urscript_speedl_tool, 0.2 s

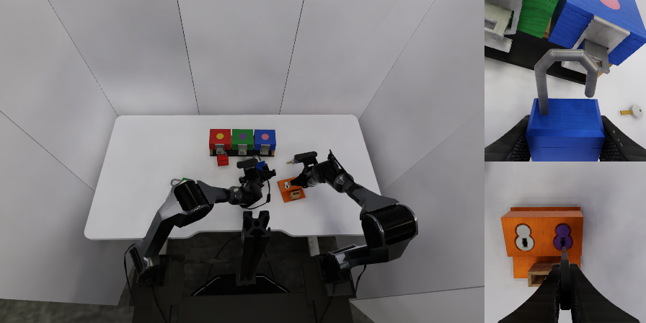R 250 895 435, -7 95 29, 97 0 25, 7. L 90 926 507, 23 57 79, 91 -40 3, 48. Camera 1003, 2 86 50, 100 -2 0

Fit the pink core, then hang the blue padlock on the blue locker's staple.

speedl(in_tool([-0.002, 0.003, 0.003, 0.00, 0.00, 0.00]), a=5) # right
rq_move(255) # right
speedl(in_tool([-0.049, 0.022, 0.051, 0.37, 0.69, 0.93]), a=5) # left
rq_move(243) # left
